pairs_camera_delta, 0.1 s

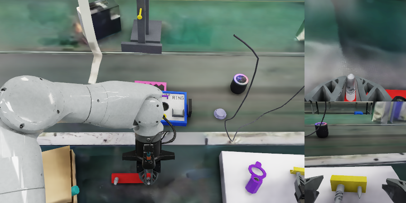R 464 225 778, 9 -57 82, 99 9 -5, 79. L -11 240 822, -1 91 42, -100 0 -2, 8. Camera 855, 1 -58 -81

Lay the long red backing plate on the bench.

R: position x=+0 y=+0 z=+0 rotation rx=-0.1 ry=+0.0 rz=-0.1 | L: position x=-1 y=+0 z=+2 rotation rx=-0.4 ry=-0.3 rz=+0.2 grip=+13
